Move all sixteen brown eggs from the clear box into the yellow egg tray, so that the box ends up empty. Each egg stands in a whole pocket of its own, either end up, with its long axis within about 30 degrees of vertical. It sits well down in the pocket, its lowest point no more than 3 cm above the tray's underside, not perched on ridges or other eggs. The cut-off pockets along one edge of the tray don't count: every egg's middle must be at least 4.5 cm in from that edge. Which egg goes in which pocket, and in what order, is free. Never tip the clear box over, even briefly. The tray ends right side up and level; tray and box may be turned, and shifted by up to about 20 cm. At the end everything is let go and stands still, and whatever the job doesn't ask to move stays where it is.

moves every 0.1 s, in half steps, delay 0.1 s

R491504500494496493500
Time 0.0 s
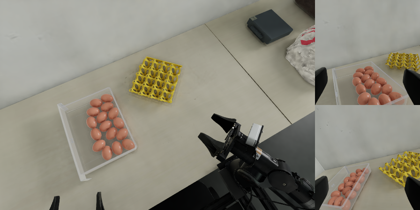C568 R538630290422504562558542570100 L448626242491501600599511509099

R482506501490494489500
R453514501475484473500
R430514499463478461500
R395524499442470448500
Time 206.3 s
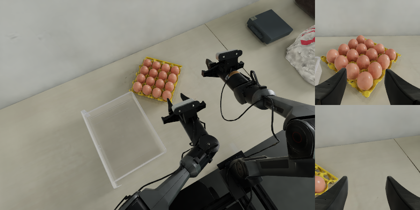C568 R557646365477542588597500526049 L517648323464534587592499538049

done
